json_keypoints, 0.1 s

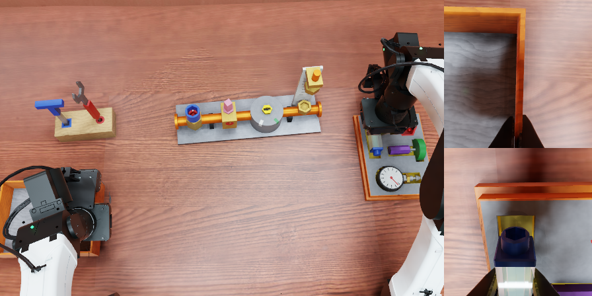R 376 -286 53, -8 0 -100, -1 -100 0, 22. L 208 310 61, 32 1 -95, -1 -100 -1, 4. Camera 37 41 896, 35 1 -94, -3 -100 -2
{"right": {"points": [385.8, -285.2, 172.6, 375.9, -264.6, 53.0, 375.5, -306.4, 53.1]}, "left": {"points": [169.8, 308.5, 174.9, 207.5, 297.7, 60.9, 207.7, 321.7, 61.2]}}

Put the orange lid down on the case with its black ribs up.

{"right": {"points": [386.1, -285.4, 169.7, 375.7, -275.5, 50.1, 375.6, -295.5, 50.2]}, "left": {"points": [170.0, 308.6, 191.2, 208.8, 300.3, 77.5, 209.0, 320.3, 77.9]}}
